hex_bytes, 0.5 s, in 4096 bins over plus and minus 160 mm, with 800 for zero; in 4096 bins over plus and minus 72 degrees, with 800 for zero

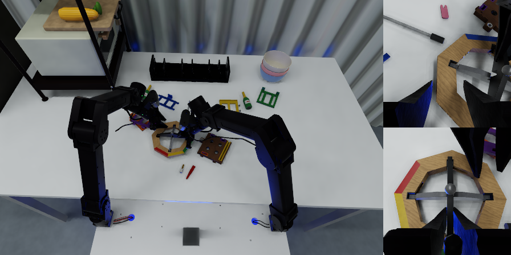R -43 802 500, -63 78 7, 11 0 99, 8. L -113 809 569, 66 75 2, 23 -18 -96, 43. Camera 853, 1 83 56, 100 -1 0

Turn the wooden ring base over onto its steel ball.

7FF80380A800800800FFF80C7FD8CC800800800839
